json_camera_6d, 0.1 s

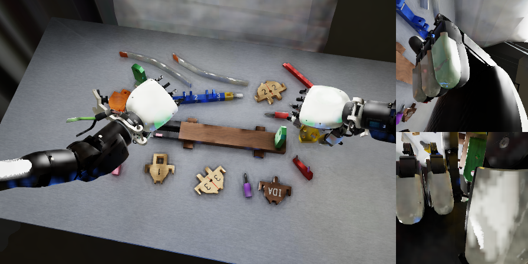R 279 0 775, -22 63 75, 78 57 -26, 45, tips 39 108 69, 42 40 79, 24 77 -1, 40 74 -13, 55 71 -26. L -98 -39 763, 18 20 96, 66 -75 3, 59, tips 18 -113 85, 20 -32 92, 15 -74 13, 32 -73 3, 49 -72 -7. Camera 750, 0 -40 -92
{"right": {"position": [0.279, 0.000, 0.775], "rotation": [0.590, -0.529, 0.611, 0.778, 0.574, -0.255], "gripper": 0.045, "thumb": [0.039, 0.108, 0.069], "index": [0.042, 0.040, 0.079], "middle": [0.024, 0.077, -0.001], "ring": [0.040, 0.074, -0.013], "little": [0.055, 0.071, -0.026]}, "left": {"position": [-0.098, -0.039, 0.763], "rotation": [-0.725, -0.633, 0.270, 0.663, -0.748, 0.029], "gripper": 0.059, "thumb": [0.018, -0.113, 0.085], "index": [0.020, -0.032, 0.092], "middle": [0.015, -0.074, 0.013], "ring": [0.032, -0.073, 0.003], "little": [0.049, -0.072, -0.007]}}

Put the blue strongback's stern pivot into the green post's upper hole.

{"right": {"position": [0.279, 0.000, 0.775], "rotation": [0.590, -0.529, 0.611, 0.779, 0.573, -0.255], "gripper": 0.000, "thumb": [0.039, 0.108, 0.069], "index": [0.042, 0.040, 0.079], "middle": [0.024, 0.077, -0.001], "ring": [0.040, 0.074, -0.013], "little": [0.055, 0.071, -0.026]}, "left": {"position": [-0.067, -0.059, 0.769], "rotation": [-0.820, -0.473, 0.322, 0.517, -0.853, 0.066], "gripper": 0.047, "thumb": [0.019, -0.110, 0.084], "index": [0.021, -0.035, 0.091], "middle": [0.015, -0.074, 0.013], "ring": [0.032, -0.073, 0.003], "little": [0.049, -0.072, -0.007]}}
